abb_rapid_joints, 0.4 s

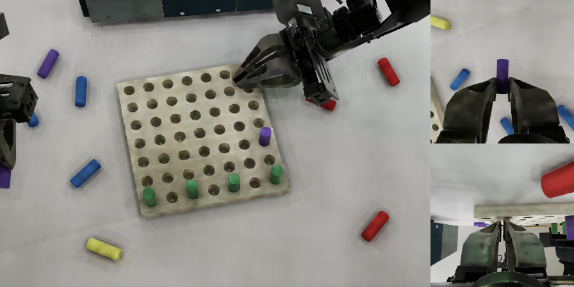R joints 9 49 4 68 64 -139, 401 -31 28, -17 82 -55, -98 -18 3, 2. L joints 0 18 34 -13 54 13, 273 252 62, -28 -18 -94, 4 98 -20, 12. Camera -1 5 702, 42 0 -91, 0 -100 0
T_ROB_R: MoveAbsJ [9.0,48.9,3.6,68.0,64.5,-138.5], vmax, fine, tool0;
T_ROB_R: g_MoveTo 1.6;
T_ROB_L: MoveAbsJ [0.1,18.1,34.4,-13.4,54.3,13.0], vmax, fine, tool0;
T_ROB_L: g_MoveTo 12.1;

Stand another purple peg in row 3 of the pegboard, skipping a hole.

T_ROB_R: MoveAbsJ [9.7,49.8,3.8,67.0,62.6,-138.5], vmax, fine, tool0;
T_ROB_R: g_MoveTo 0.7;
T_ROB_L: MoveAbsJ [-3.3,13.7,38.1,-19.1,50.1,21.7], vmax, fine, tool0;
T_ROB_L: g_MoveTo 0.0;
